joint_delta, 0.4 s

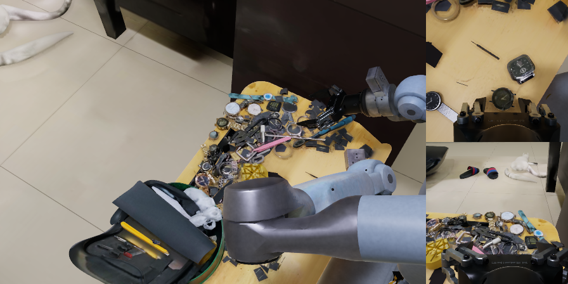R joints -88 81 29 115 6 -30 -6, 423 -187 132, 81 16 -57, 17 -98 -4, 103. L joints -6 -72 99 -108 -102 19 -48, 234 -39 16, 16 -24 -96, -84 -55 0, 56. Camera 181 600 1149, 31 -46 -83, -83 -56 0

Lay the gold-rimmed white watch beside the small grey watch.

R537502494458499506501459 L479513492464483509484501
